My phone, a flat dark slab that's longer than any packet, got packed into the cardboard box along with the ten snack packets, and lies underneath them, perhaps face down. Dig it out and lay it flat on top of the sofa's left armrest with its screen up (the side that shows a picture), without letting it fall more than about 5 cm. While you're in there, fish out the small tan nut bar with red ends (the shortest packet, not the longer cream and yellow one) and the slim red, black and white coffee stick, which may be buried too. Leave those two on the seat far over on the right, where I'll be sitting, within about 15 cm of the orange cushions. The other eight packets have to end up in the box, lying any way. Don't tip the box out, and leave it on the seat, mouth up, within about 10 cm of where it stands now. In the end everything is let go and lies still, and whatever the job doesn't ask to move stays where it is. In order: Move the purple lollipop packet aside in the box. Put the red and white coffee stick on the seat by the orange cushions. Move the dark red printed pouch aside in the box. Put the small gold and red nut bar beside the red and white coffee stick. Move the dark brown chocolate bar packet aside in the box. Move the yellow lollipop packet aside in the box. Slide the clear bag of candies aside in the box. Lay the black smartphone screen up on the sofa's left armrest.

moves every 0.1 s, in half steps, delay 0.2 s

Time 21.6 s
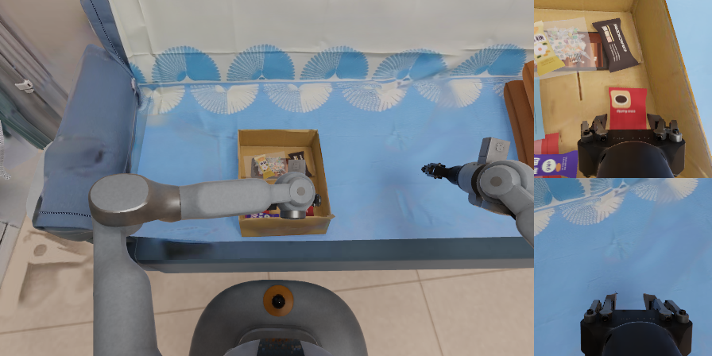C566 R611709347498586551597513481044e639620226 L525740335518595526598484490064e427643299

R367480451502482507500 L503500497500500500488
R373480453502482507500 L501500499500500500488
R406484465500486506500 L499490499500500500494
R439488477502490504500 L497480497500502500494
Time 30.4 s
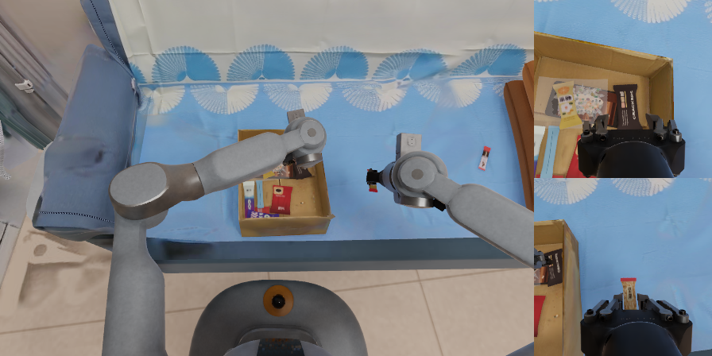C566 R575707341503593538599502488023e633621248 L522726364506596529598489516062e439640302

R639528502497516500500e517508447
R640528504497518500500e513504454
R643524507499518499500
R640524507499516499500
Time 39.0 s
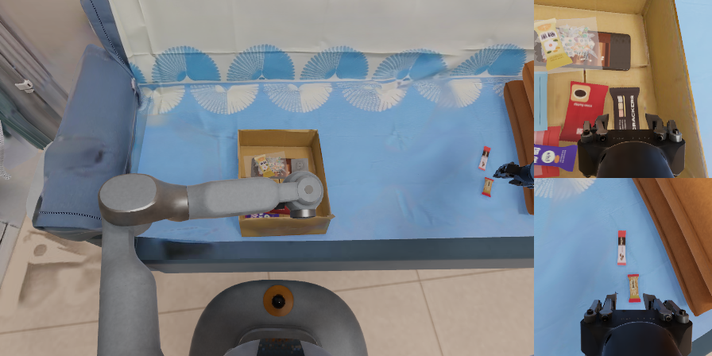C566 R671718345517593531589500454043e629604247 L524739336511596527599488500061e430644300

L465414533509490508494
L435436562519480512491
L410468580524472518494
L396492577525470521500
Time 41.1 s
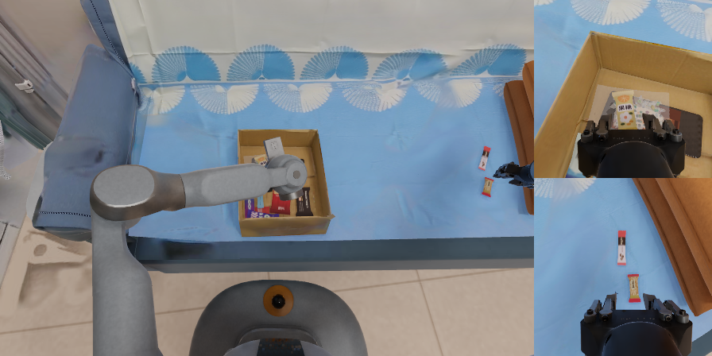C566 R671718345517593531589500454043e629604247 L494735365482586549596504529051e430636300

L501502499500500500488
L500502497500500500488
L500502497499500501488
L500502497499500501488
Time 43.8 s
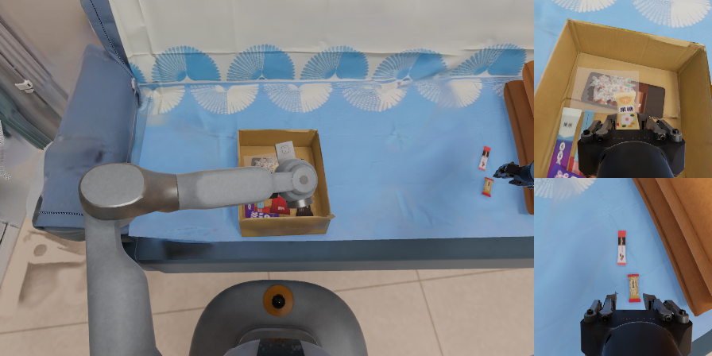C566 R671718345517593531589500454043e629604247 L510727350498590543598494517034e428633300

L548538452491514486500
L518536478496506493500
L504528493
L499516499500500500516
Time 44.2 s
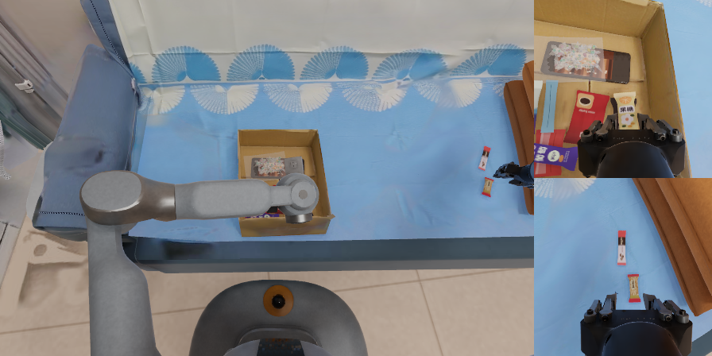C566 R671718345517593531589500454043e629604247 L524731338516592536598482504034e426639299

L497508500499500501516
L499502501500498500512
hold
hold
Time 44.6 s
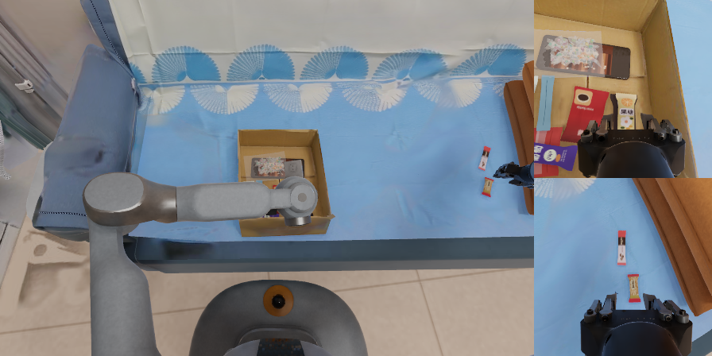C566 R671718345517593531589500454043e629604247 L524733338516592535598481504048e426641299

hold
hold
L497482500
L496464499
L475452532500500506522
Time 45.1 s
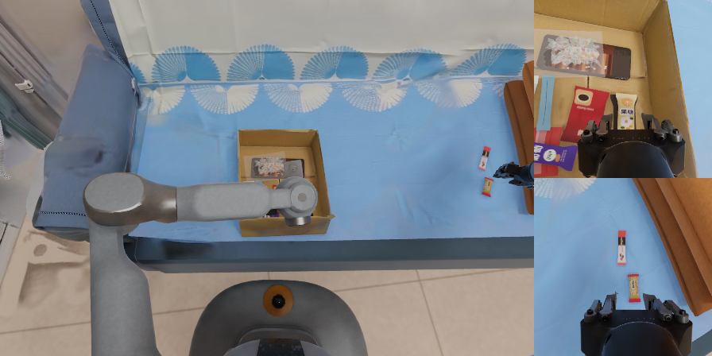C566 R671718345517593531589500454043e629604247 L524733337516592535598481505049e426640299

L453452563499498510522
L434472603500490514516
L429494620500488514505
L424510623498490517500e517510505
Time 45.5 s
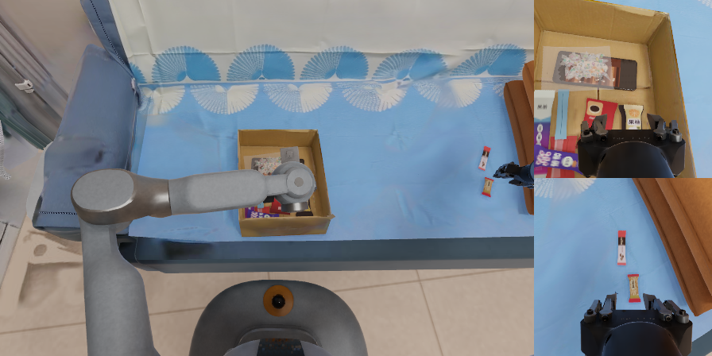C566 R671718345517593531589500454043e629604247 L518726345511593534599487505069e425636299

L419510625498488517500e526516508
L429518618499488516500
L432522612500490514500
L455532576499494507500
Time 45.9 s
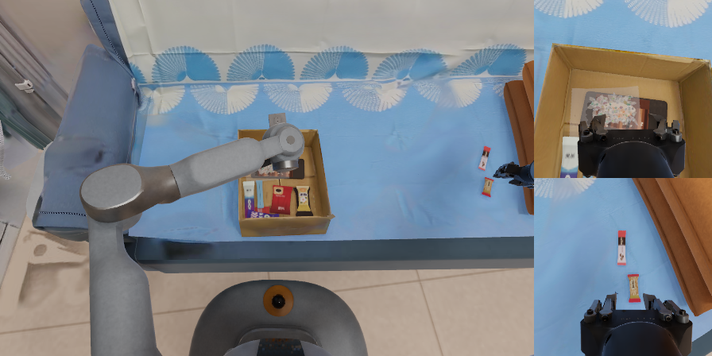C566 R671718345517593531589500454043e629604247 L503727368498594533599498511071e429637300

L470536546500494503500
L489524517
L496510504
hold
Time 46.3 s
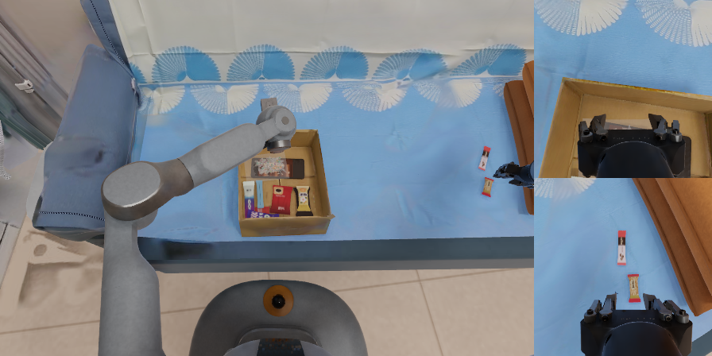C566 R671718345517593531589500454043e629604247 L496732381492594533599503515071e435639301

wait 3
L500512506
L499524510
L493536510
L492542512
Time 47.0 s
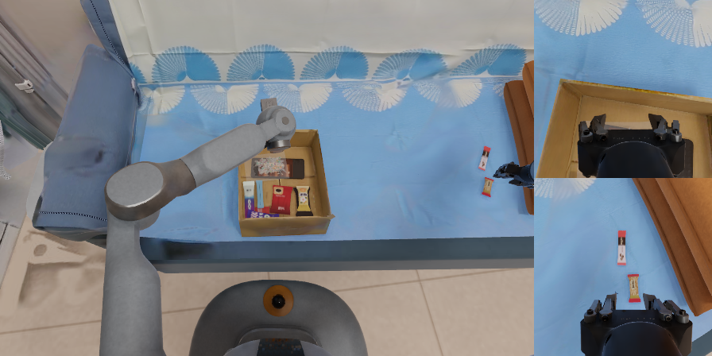C566 R671718345517593531589500454043e629604247 L496734382492594534599503515071e436641301

L493534510
L496526507
L498512493500502500500
L501504479500504500500
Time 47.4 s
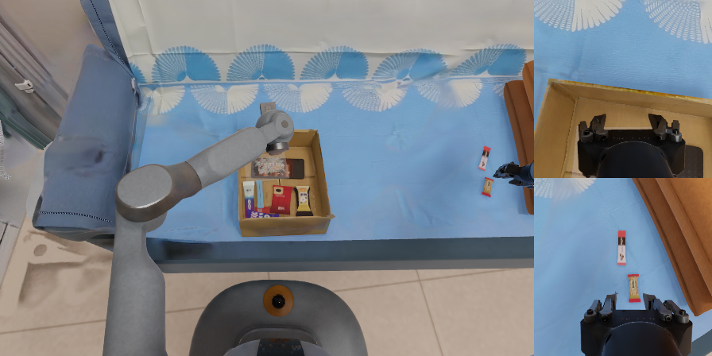C566 R671718345517593531589500454043e629604247 L495741385492594533599503515071e437644301

L504500467499508499500
L506496462499510499500
L506496459500510500500
L508496457500510500500
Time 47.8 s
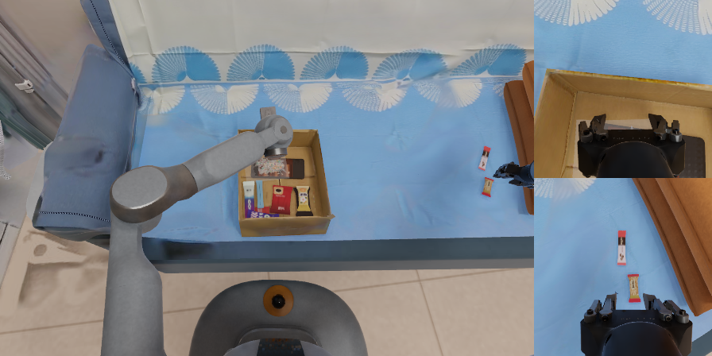C566 R671718345517593531589500454043e629604247 L495742380494594533599503511071e435644301

L506498462500508500500
L504498470500506500500
L502498483
L498498493
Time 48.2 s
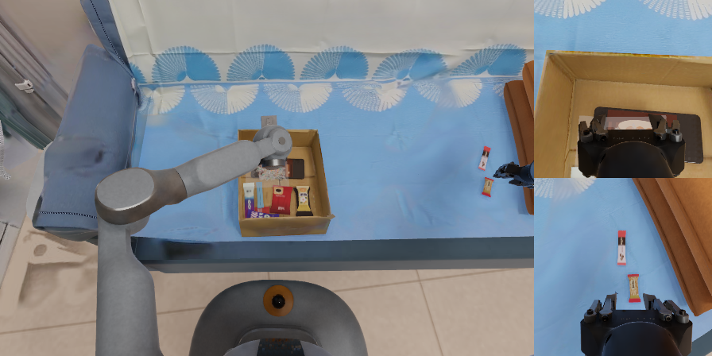C566 R671718345517593531589500454043e629604247 L497741373496594534600502506071e430642300

hold
hold
hold
hold
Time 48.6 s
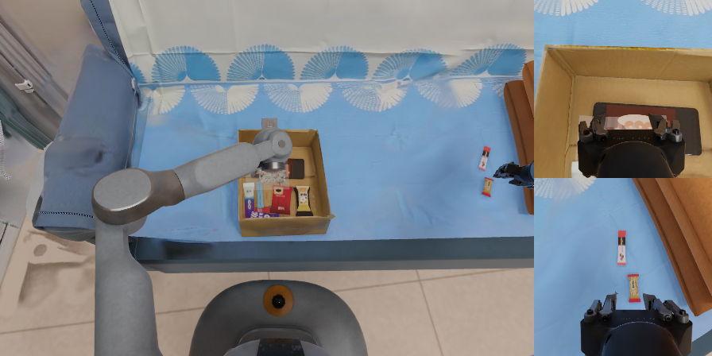C566 R671718345517593531589500454043e629604247 L497741372496594533600502504071e428642299

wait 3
L501500490
L502500477500504500500
L506500464499506499500
L506498456499508499500
L506498453500508500500
L507498452500508500500
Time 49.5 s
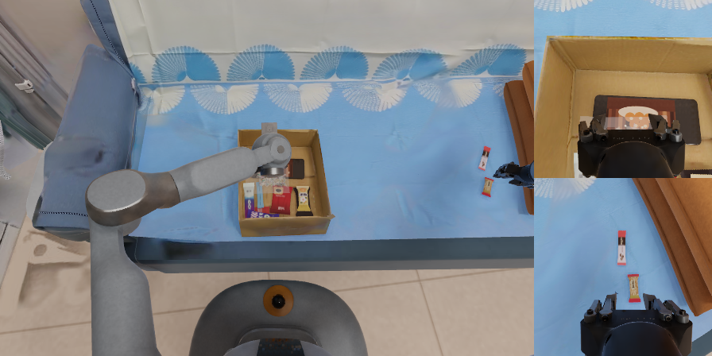C566 R671718345517593531589500454043e629604247 L497741367497594533600502502071e426641299

L509498453499508499500e486482497
L507498455499508499500e487478496
L505496460500508500500
L505500463500506500500
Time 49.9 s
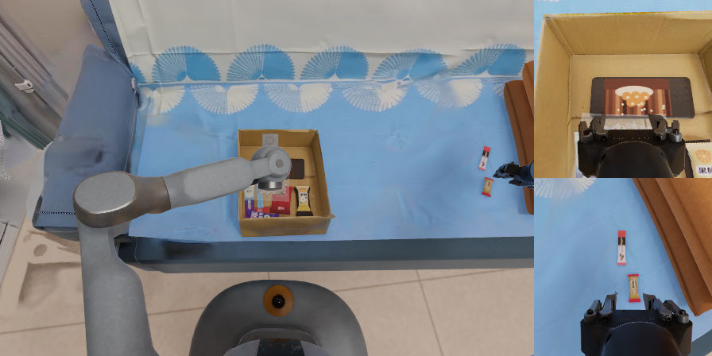C566 R671718345517593531589500454043e629604247 L498740358499594533600502498071e422640297

L504488490
L505474513
L509442531497510500523
L515418536497520500523
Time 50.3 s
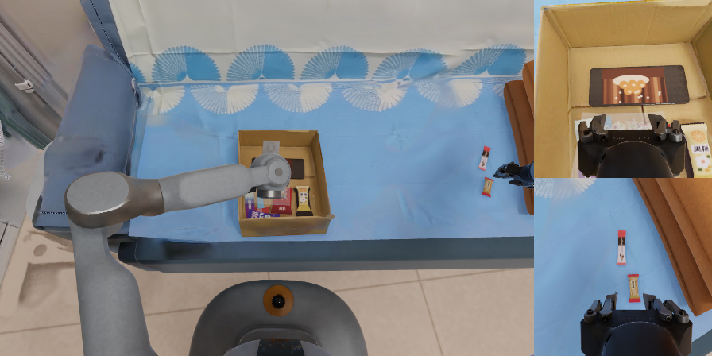C566 R671718345517593531589500454043e629604247 L498738354500594533600502494071e420637297

L514440535494538500516
L510478524492554500500
L499500518490558502500
L498502517489560503500e599320495
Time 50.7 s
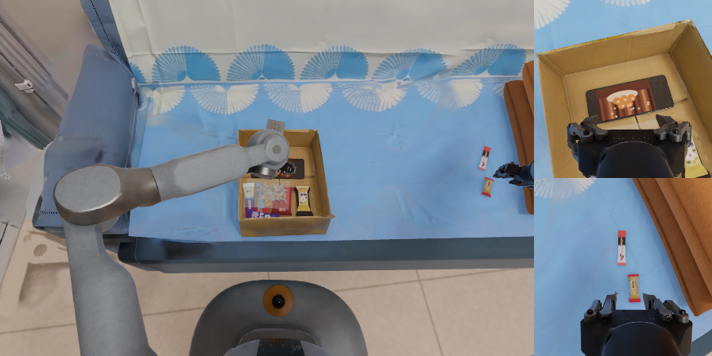C566 R671718345517593531589500454043e629604247 L501727359507596529596502471094e422628297

L485494527494564506500e628322490
L470496532496570507500e606388491
L467498532496574504500e571450496
L477500527494576503500e548490505
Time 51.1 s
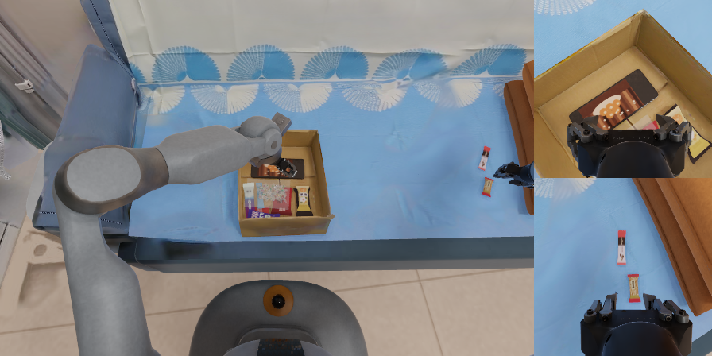C566 R671718345517593531589500454043e629604247 L506729360518597518578497437094e432610297

L484504523494576497500
L491508521496570493500
L492512523498558493500
L499510521500554492500
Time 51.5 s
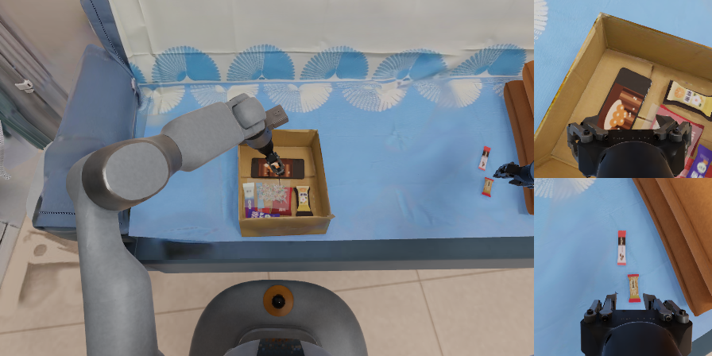C566 R671718345517593531589500454043e629604247 L503729364526596504535494407094e442607297

L500506517501540493500e500554514
L498506517501524496500e492548512
L510500507498510493500
L507500504
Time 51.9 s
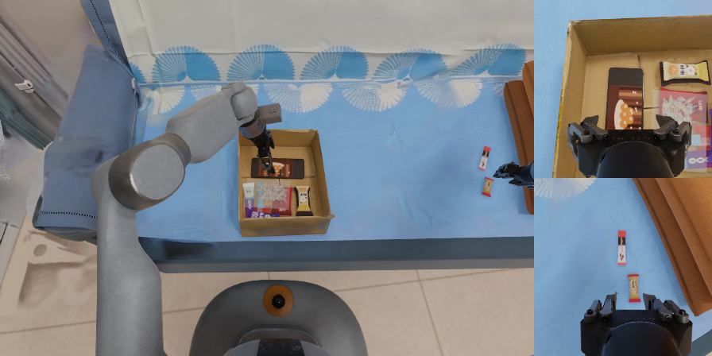C566 R671718345517593531589500454043e629604247 L502730367529595493501493400094e445615300

L504498501
hold
hold
L504500498
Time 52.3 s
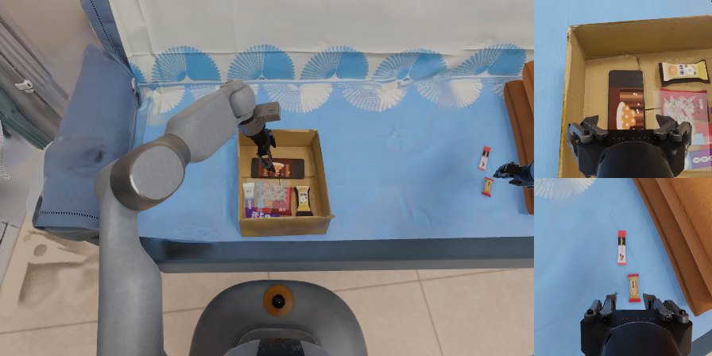C566 R671718345517593531589500454043e629604247 L503730368531595492498493400094e444619301

L504500498
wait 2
L504514498
L506528497
L508550494
L508562494
L507552493e492550506
L504534496e486542503
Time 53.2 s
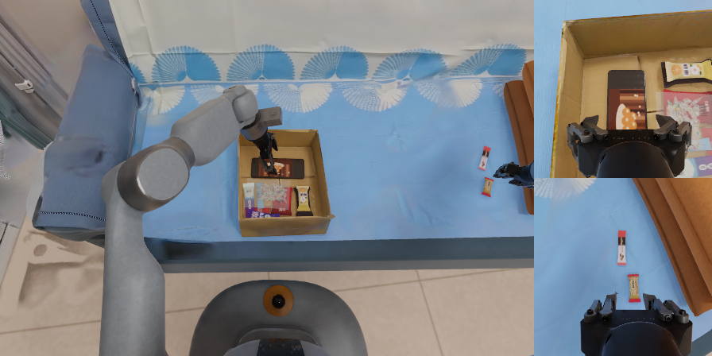C566 R671718345517593531589500454043e629604247 L504737367532595492498493400094e445622301

L511516500
L507512501
L501508501501500501460
L501502501501500501460
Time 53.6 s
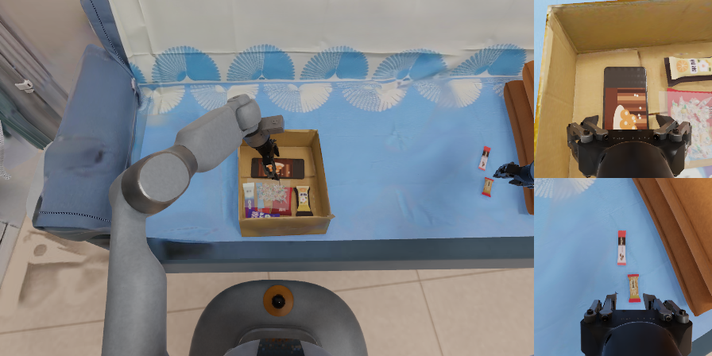C566 R671718345517593531589500454043e629604247 L505743366531595492497492400094e444629302

L500500500500500500460
L500502497499500501460e494510500
L500502497499500501460
L503502497499498499460
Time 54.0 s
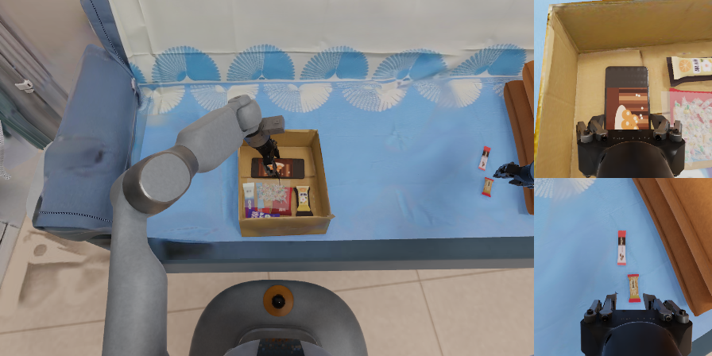C566 R671718345517593531589500454043e629604247 L506744367531595493497493400076e444629302

L500492497
L500480497
L501446499
L501418501
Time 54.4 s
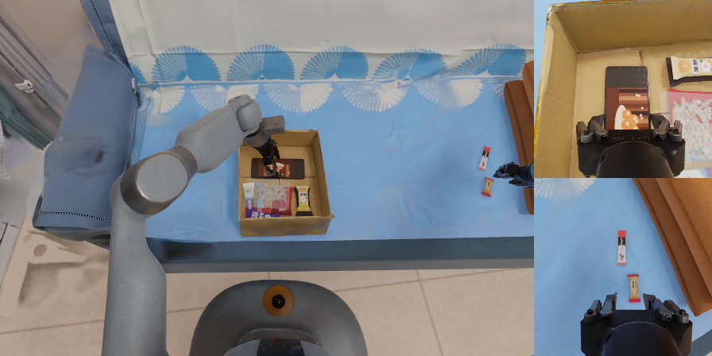C566 R671718345517593531589500454043e629604247 L506743366531595492498492400076e443629302

L502420507
L502438504e477480495
L501468499e483498498
L508484500
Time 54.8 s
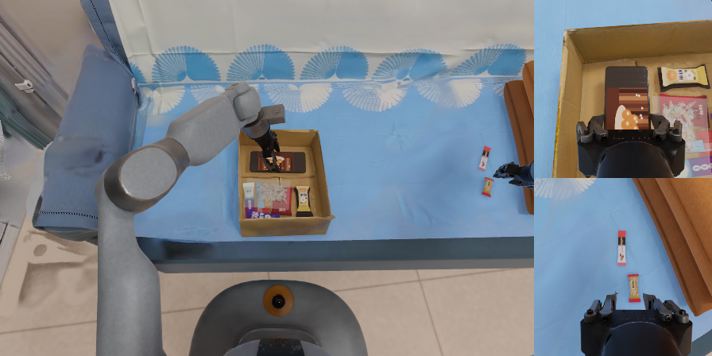C566 R671718345517593531589500454043e629604247 L505731367530595492498493400076e441622301

L504496498
hold
hold
hold
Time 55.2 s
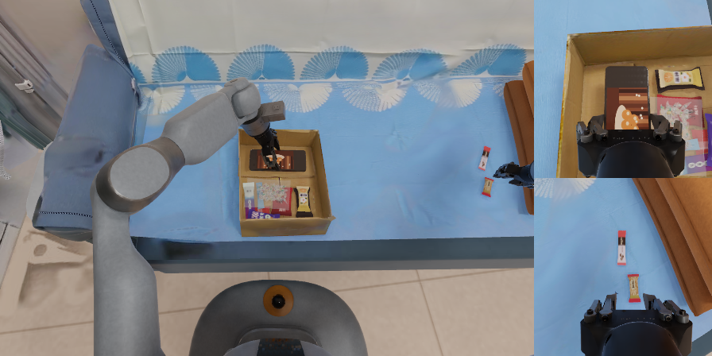C566 R671718345517593531589500454043e629604247 L505728366531595492498492400076e438622301

L501480501500500497490
L501462501500500494490
L500418503501500487490
L501386501500500483490
L484368502501494482490
L469370498502488483490e416454464
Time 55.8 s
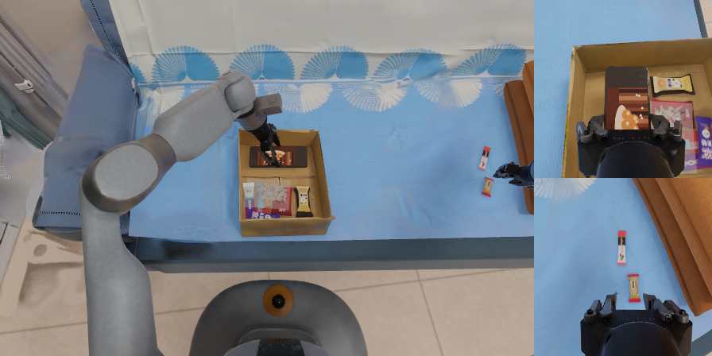C566 R671718345517593531589500454043e629604247 L506717366536593491498492400076e433617299

L422406489503476491490e391458449
L398436483501468496490
L376468476500464503490
L371482476500464506490
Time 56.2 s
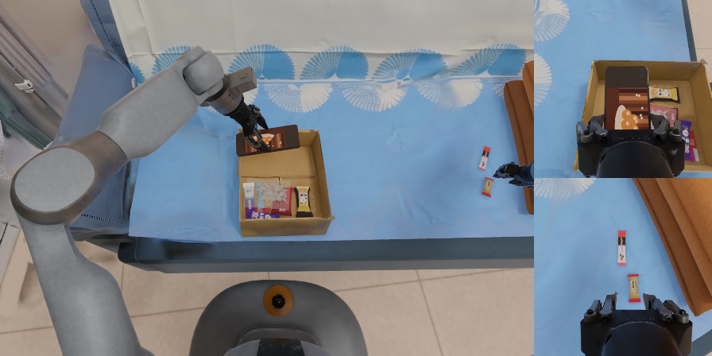C566 R671718345517593531589500454043e629604247 L495695366545589499511493401076e417608290

L371486473499464507490
L369486475499462507490e429466421
L369486478500462506490e439464419
L364488478502462507490
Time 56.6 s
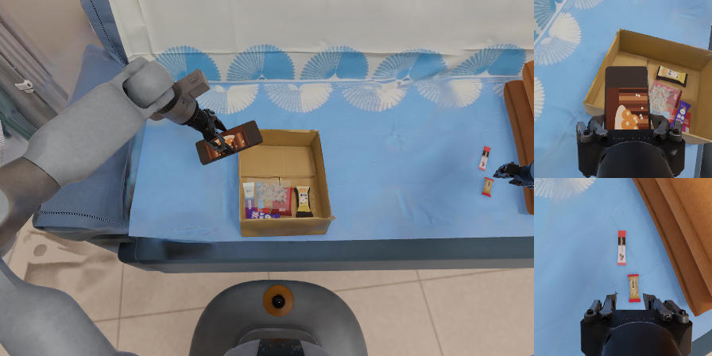C566 R671718345517593531589500454043e629604247 L468691362541591510538494408076e397603276

L361492478500462506490
L368492476500462506490e480448428
L362494479499460507490e494438434
L357496479499460507490
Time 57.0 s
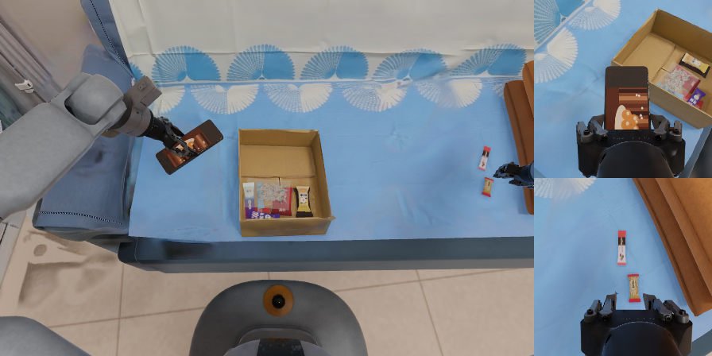C566 R671718345517593531589500454043e629604247 L441689358533592521562495422076e386598260

L355498481500460506490
L359500479499460504490e500464453
L359500479499460504490e508464463
L352500481497460506490
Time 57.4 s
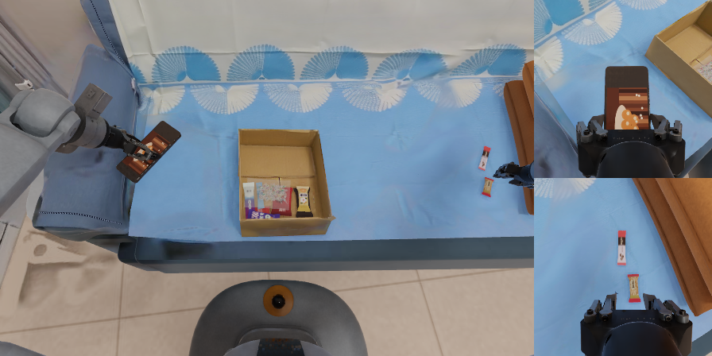C566 R671718345517593531589500454043e629604247 L414688355524593528582497442076e384589248

L352502481499460504490
L357504482500458503490
L355504481499458504490e514480497
L354502479497460503490e519482509
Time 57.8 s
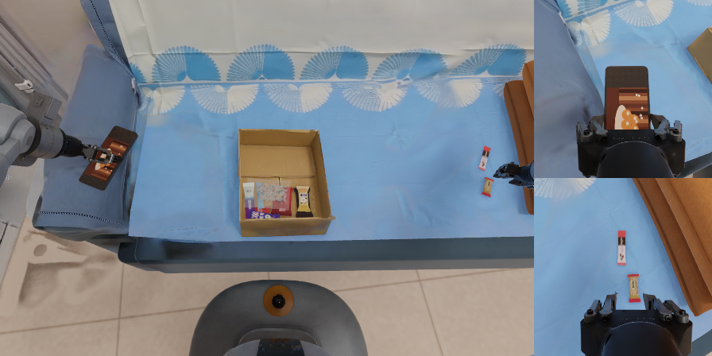C566 R671718345517593531589500454043e629604247 L387688351513594532594498467076e385585243

L364508483499464504490
L375522483499466504490
L429546487497480503490e503510525
L469560492499494501490e511506535
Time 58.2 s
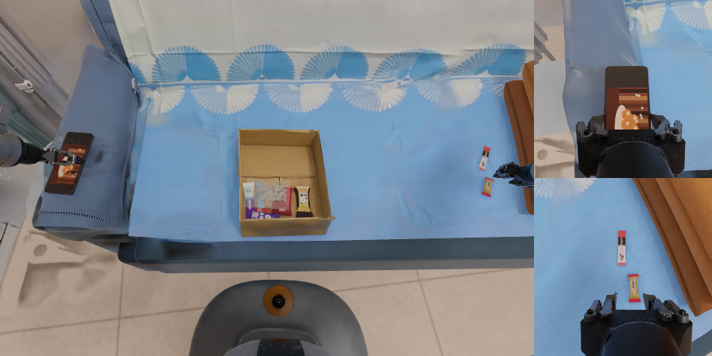C566 R671718345517593531589500454043e629604247 L361689348503594534600499494076e386583243

L493550493
L494536492
L499520499e522490526
L500516500e532484533
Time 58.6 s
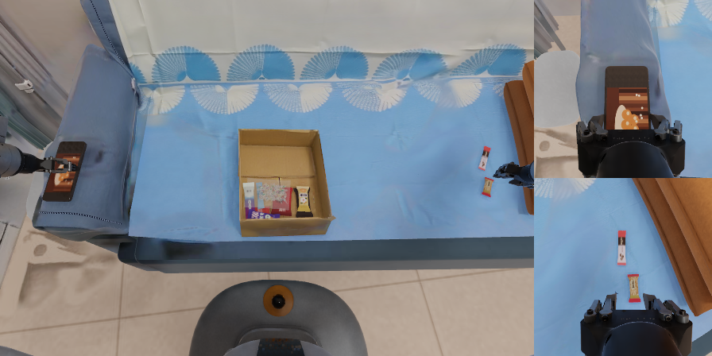C566 R671718345517593531589500454043e629604247 L355698347501594534600499499076e387585248

L494510494
L494508492
L496506493
L497506494
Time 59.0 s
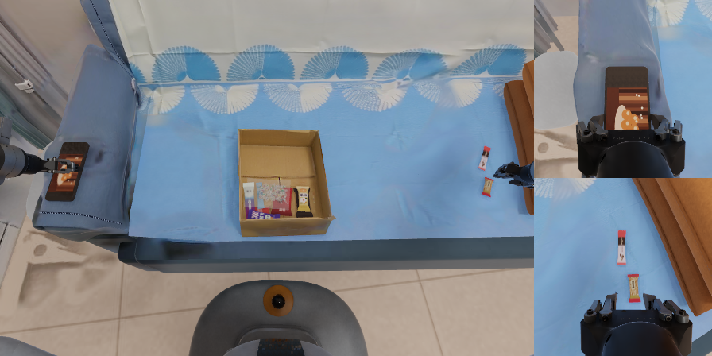C566 R671718345517593531589500454043e629604247 L355700347501594534600499499076e390584252

L497506494
L498504496
L498504496
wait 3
L500500500499500501526
L500500500499500501526
